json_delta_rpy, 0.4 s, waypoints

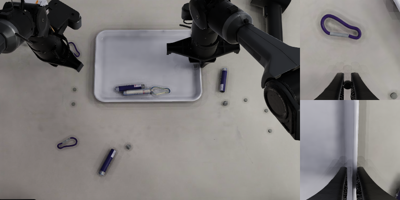R 381 -118 27, -2 -1 -100, 2 -100 1, 10. L 376 215 45, 11 -8 -99, -55 -84 1, 7. Camera -6 11 856, 33 -1 -94, 1 -100 1

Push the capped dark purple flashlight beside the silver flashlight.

{"right": {"position": {"x": 1.5, "y": -4.2, "z": -2.5}, "rotation": {"roll": 0.0, "pitch": 0.1, "yaw": -1.8}, "grip": 0.04}, "left": {"position": {"x": -0.1, "y": 0.0, "z": -0.1}, "rotation": {"roll": 0.0, "pitch": 0.2, "yaw": 0.1}, "grip": 0.02}}
